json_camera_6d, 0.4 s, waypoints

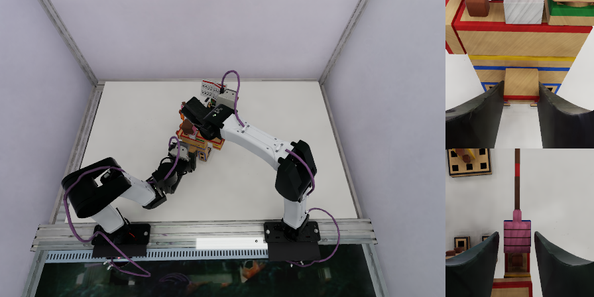R 5 -84 884, 28 -33 90, 93 33 -17, 37. L -120 9 939, 33 -77 54, 94 31 -15, 31. Camera 928, 2 -48 -88
{"right": {"position": [0.005, -0.084, 0.884], "rotation": [0.237, -0.886, -0.399, 0.930, 0.326, -0.171], "gripper": 0.037}, "left": {"position": [-0.120, 0.009, 0.939], "rotation": [0.051, -0.555, -0.830, 0.941, 0.305, -0.146], "gripper": 0.031}}

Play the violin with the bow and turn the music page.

{"right": {"position": [0.005, -0.086, 0.877], "rotation": [0.248, -0.878, -0.409, 0.923, 0.343, -0.175], "gripper": 0.036}, "left": {"position": [-0.120, 0.009, 0.939], "rotation": [0.051, -0.555, -0.830, 0.941, 0.306, -0.146], "gripper": 0.000}}
